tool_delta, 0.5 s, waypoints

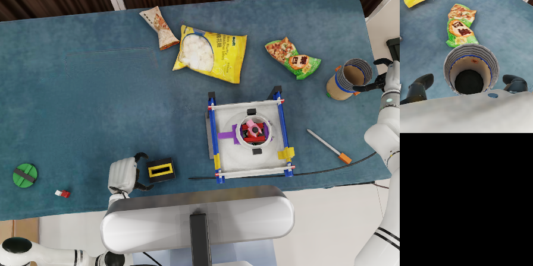R 497 961 397, -49 76 42, 65 0 76, 98, tips -2 74 139, -10 162 145, -18 69 92, -34 75 80, -50 77 69. L -159 1058 119, 63 76 14, -21 0 98, 83, tips 2 80 135, 15 152 146, 21 69 88, 37 74 78, 53 78 69. Camera 1119, 0 97 23, 100 0 0

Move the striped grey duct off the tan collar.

R497504505499499502507t500500500i500499500 L501499500500500499505t500501499i500499500m500500500
